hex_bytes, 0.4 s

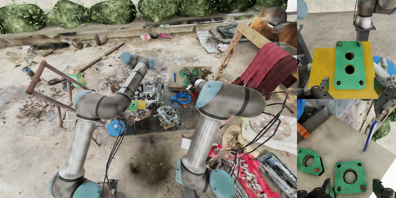R 312 705 828, -22 32 92, -65 -75 11, 79. L -126 740 617, -2 66 -75, -100 1 3, 82. Camera 924, -1 77 63, 100 2 0

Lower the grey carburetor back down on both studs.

8008008008008008001AD9B651F8477AA57767E10D
